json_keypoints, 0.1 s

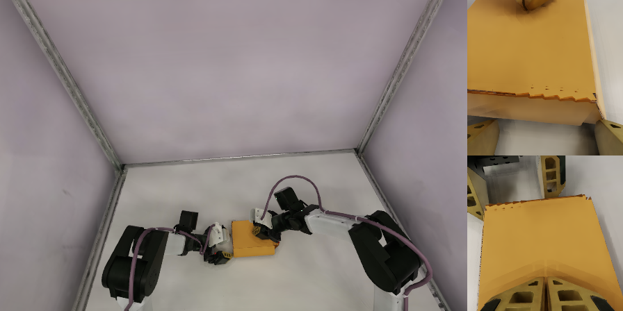R 347 -15 53, 9 74 -66, 99 -12 1, 0. L 323 84 12, 7 -86 -51, -100 -8 0, 66. Camera -41 63 884, 68 -2 -73, -7 -100 -3
{"right": {"points": [335.8, -104.2, 132.9, 336.8, -14.0, 53.1, 356.7, -16.3, 53.2]}, "left": {"points": [314.6, 186.5, 73.0, 279.8, 80.2, 12.0, 365.5, 87.0, 11.8]}}

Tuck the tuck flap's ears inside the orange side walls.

{"right": {"points": [333.4, -105.0, 126.5, 332.2, -16.8, 44.5, 352.1, -19.1, 44.2]}, "left": {"points": [314.4, 185.1, 75.4, 277.7, 78.9, 15.1, 364.0, 84.9, 14.1]}}
